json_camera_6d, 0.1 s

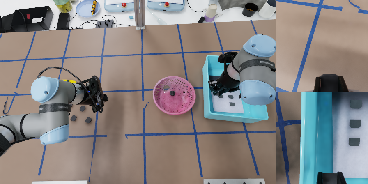R 362 2 743, 5 42 90, 99 6 -9, 23. L -157 28 753, 39 12 91, 31 92 -25, 25. Camera 806, -5 -42 -91
{"right": {"position": [0.362, 0.002, 0.743], "rotation": [0.094, -0.904, 0.418, 0.994, 0.063, -0.086], "gripper": 0.023}, "left": {"position": [-0.157, 0.028, 0.753], "rotation": [0.868, -0.375, -0.325, 0.305, 0.920, -0.248], "gripper": 0.025}}

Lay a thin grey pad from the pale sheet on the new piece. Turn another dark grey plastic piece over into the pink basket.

{"right": {"position": [0.345, -0.009, 0.726], "rotation": [0.093, -0.904, 0.416, 0.994, 0.063, -0.085], "gripper": 0.017}, "left": {"position": [-0.145, 0.020, 0.733], "rotation": [0.777, -0.457, -0.432, 0.405, 0.889, -0.213], "gripper": 0.000}}
